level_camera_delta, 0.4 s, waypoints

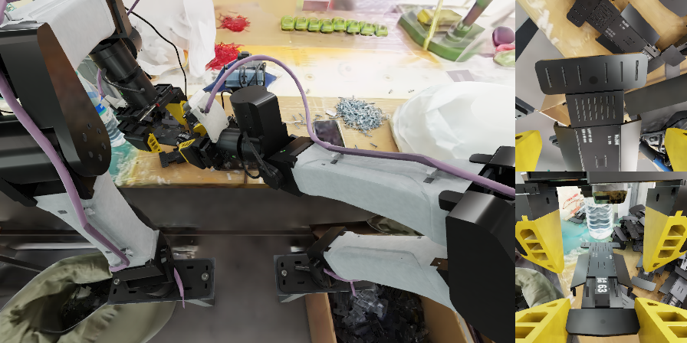R -121 392 315, -85 36 39, 42 2 91, 43. L -177 407 341, 31 94 -15, 43 1 90, 82. Camera 1272, 3 85 52, 100 -3 0

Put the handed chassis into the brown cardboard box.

R610469456494517488457 L499500498500500500501
